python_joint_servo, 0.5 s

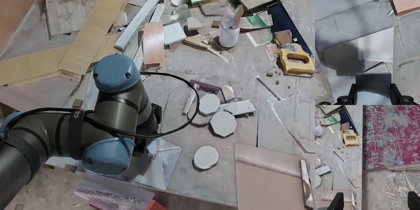R joints -72 -54 -111 -78 84 15, 372 -321 430, 47 2 -88, 1 -100 -2, 88. L joints -81 -75 -142 -54 88 -67, 318 176 82, 1 -2 -100, 97 -25 2, 49. Camera 77 -2 767, 44 23 -86, 25 -96 -13
right.servo_j([-1.260, -0.946, -1.940, -1.369, 1.470, 0.270])
right.gripper.move(0.088)
left.servo_j([-1.417, -1.310, -2.486, -0.935, 1.534, -1.167])
left.gripper.move(0.049)

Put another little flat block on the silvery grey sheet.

left.servo_j([-1.258, -1.279, -2.711, -0.750, 1.556, -1.242])
left.gripper.move(0.038)
